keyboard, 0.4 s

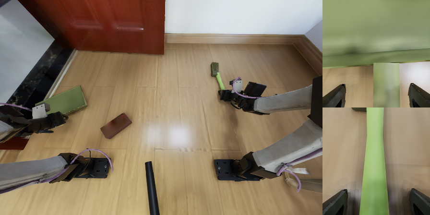R 426 551 370, -6 62 78, 100 2 6, 62. L -577 522 163, -23 86 45, 89 0 45, 64. Camera 567, 0 91 42, 100 0 0

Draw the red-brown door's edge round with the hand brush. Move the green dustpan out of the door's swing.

R> a1 x1 L> r1 x1
